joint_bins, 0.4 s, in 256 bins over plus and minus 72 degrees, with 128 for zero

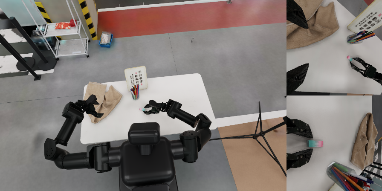R joints -39 -41 64 -91 -26 22 26, 470 -36 13, 29 68 -68, 95 -31 9, 33. L joints -18 71 -18 -109 25 37 -61, 445 312 169, 22 -53 -82, -93 -38 0, 95. Camera -156 10 1437, 48 -3 -88, -11 -99 -2

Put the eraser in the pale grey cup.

128 128 128 128 128 128 128 0 128 128 128 128 128 128 128 255
